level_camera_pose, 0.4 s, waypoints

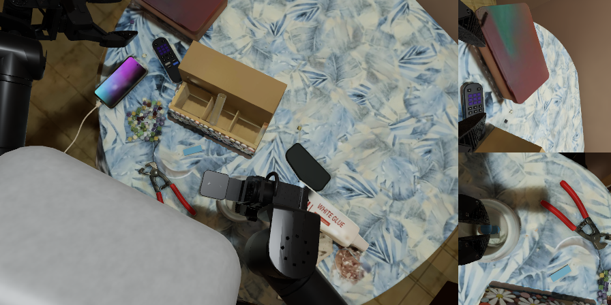R 27 837 44, -23 97 6, 21 -1 98, 14. L -234 777 477, 73 57 37, 45 1 -89, 92. Camera 917, 0 98 18, 100 0 0
R507709261477597506521499598014 L441694369573557537545501411092

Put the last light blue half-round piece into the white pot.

R506713262479598505521499598000
